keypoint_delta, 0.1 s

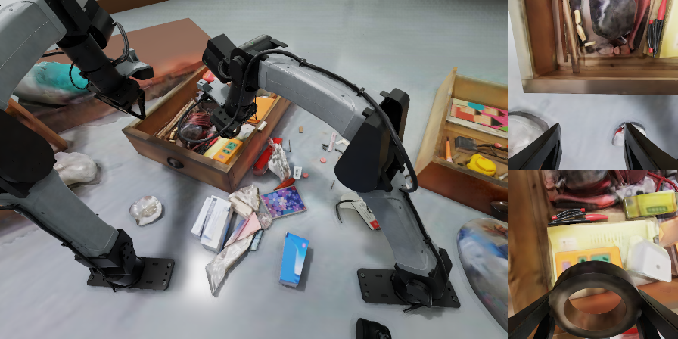R -85 390 444, -33 89 30, 60 -5 80, 64. L -330 328 446, 0 98 20, 89 9 -44, 51. Camera 557, -3 80 60, 100 4 0

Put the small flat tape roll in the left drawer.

R476530510496495509488495503 L500500500504501498496500502
